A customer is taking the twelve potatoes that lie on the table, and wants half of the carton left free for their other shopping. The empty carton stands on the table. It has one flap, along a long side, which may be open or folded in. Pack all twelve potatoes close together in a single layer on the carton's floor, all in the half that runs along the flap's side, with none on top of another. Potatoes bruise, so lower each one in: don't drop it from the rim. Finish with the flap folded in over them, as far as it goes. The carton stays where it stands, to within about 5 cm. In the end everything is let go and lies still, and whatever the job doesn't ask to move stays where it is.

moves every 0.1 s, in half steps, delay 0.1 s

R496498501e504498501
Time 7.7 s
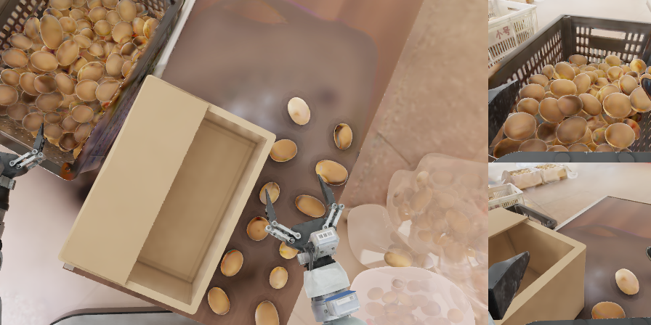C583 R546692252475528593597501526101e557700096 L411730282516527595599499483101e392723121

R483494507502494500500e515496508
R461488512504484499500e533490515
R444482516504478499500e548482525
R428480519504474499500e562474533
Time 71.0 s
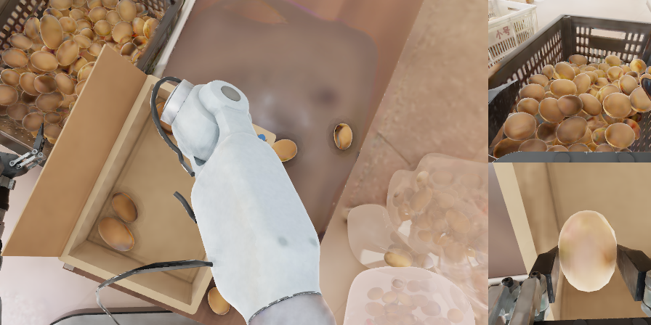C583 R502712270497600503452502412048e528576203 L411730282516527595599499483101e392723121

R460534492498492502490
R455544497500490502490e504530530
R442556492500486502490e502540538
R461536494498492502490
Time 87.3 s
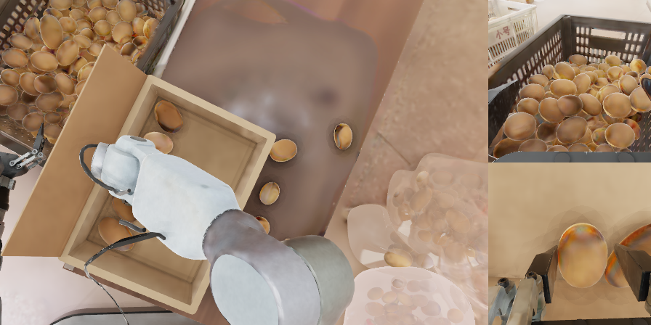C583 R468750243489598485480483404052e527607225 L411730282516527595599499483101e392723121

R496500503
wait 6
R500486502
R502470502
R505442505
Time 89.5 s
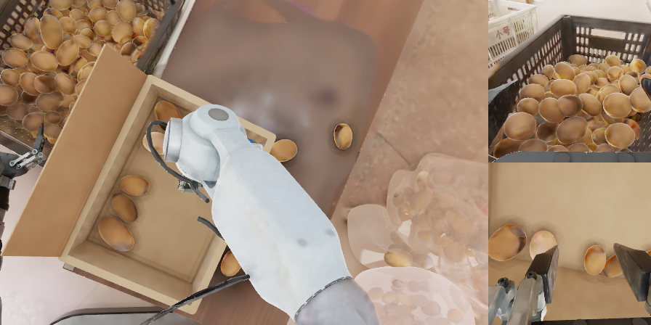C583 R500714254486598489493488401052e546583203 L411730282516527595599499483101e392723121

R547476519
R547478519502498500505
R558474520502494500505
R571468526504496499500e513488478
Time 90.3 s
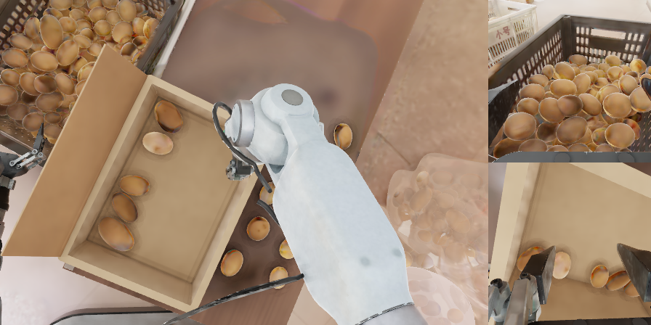C583 R521705261486598490500490400061e553580197 L411730282516527595599499483101e392723121

R552484521
R551494519502496500508e504502497
R561502519502492500507e507506503
R580508520502494500505
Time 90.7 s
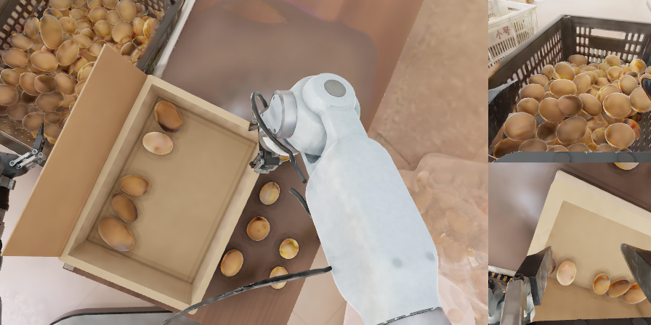C583 R532703265485599492505492400068e556582196 L411730282516527595599499483101e392723121

R555506514
R546524507502496500507
R545542505502492500507
R557556502500494500506
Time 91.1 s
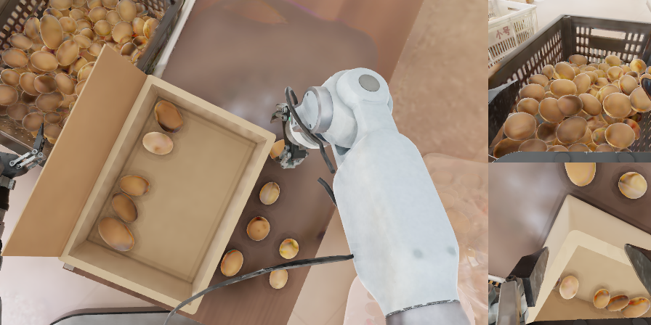C583 R543708268485599492510494401074e559585197 L411730282516527595599499483101e392723121

R539540502
R530544500500496500500e499518518
R532554499500492502500e497524523
R541568492498494500500
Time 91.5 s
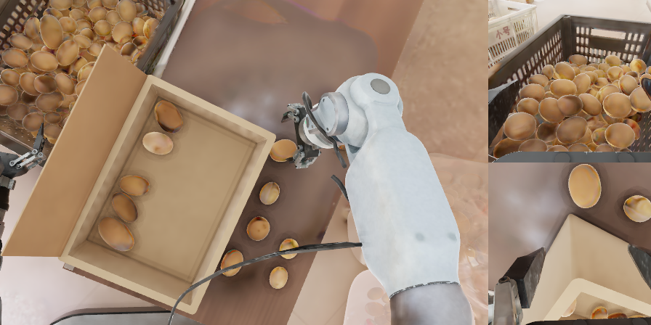C583 R549717268485598492514494401076e561590200 L411730282516527595599499483101e392723121

R532548495
R521550495498496500500
R518556499500494500500
R515560494
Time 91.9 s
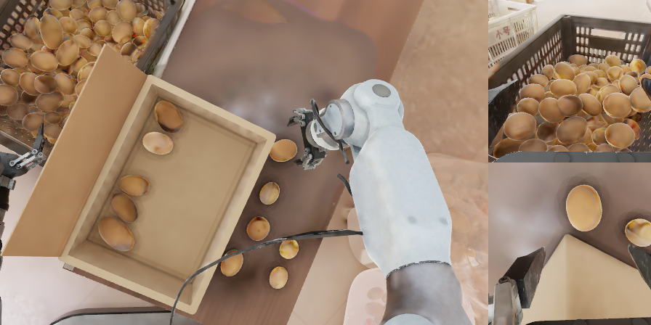C583 R555728267485598491518494402076e562596204 L411730282516527595599499483101e392723121

R511546494500496500500
R510532497
R506526497e490512516
R502524498500498500500e488510514
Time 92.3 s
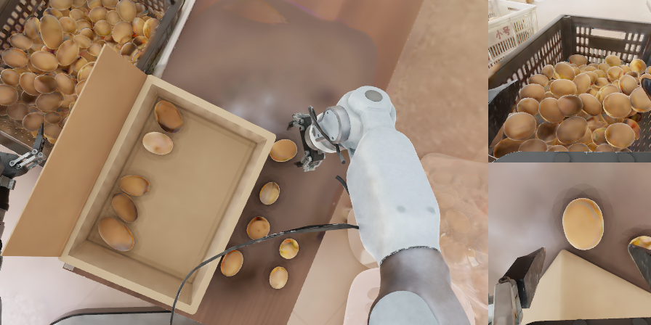C583 R556736267485598491520494402076e563600206 L411730282516527595599499483101e392723121

R502522498
R504518497
R502516498
R500516498500498500500
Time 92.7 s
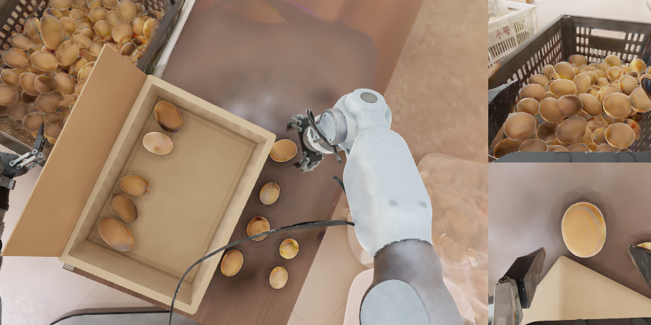C583 R556739266485598491520494402076e562602208 L411730282516527595599499483101e392723121

R500516498
R500512500
R500506502
hold
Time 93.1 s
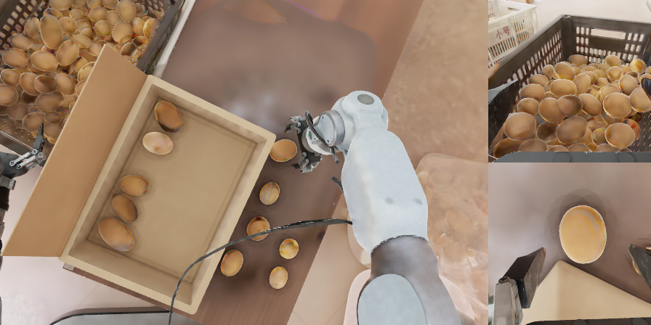C583 R556742266485598490521494402076e562603209 L411730282516527595599499483101e392723121

hold
hold
R496514501500492502500
R494528499500484502500
R491542493500488502500
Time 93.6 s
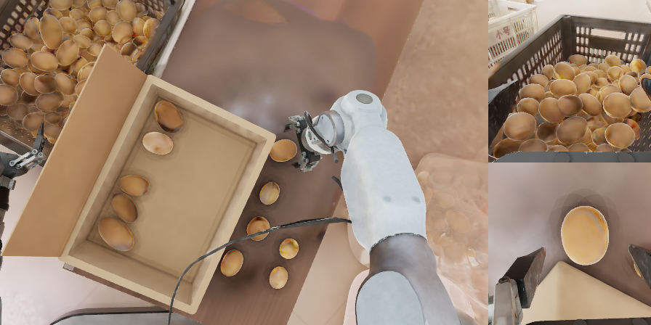C583 R556744266485598490527494404076e561605210 L411730282516527595599499483101e392723121

R489548494500492502500
R493542493498496500492
R495530495498498500492
R498514500500500500464
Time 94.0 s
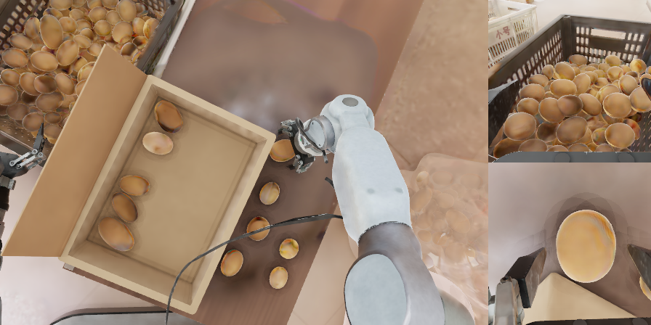C583 R554752265484598489530494405070e561609213 L411730282516527595599499483101e392723121

R500504500500500500468
R500500502502500500477
R500500502502500500488
R500500500500500500488
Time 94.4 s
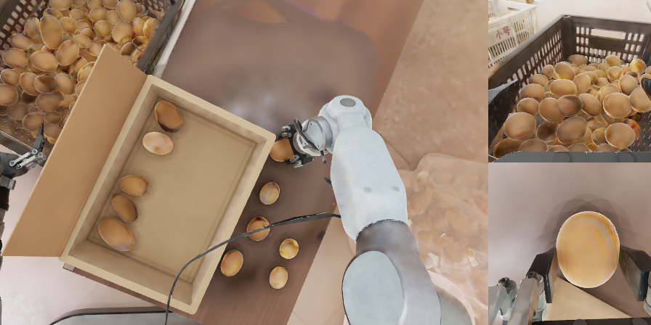C583 R554753265484598489531495405051e560610213 L411730282516527595599499483101e392723121

R502500498500502500488
R502486500
R500472500
R500446502
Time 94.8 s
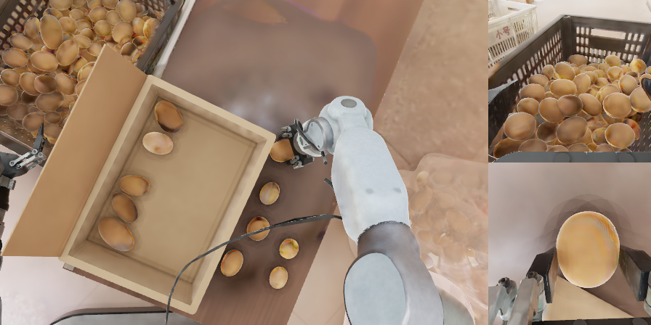C583 R554750265484598489530495405051e561608212 L411730282516527595599499483101e392723121

R500428500
R500450502
R500482502
R499502496
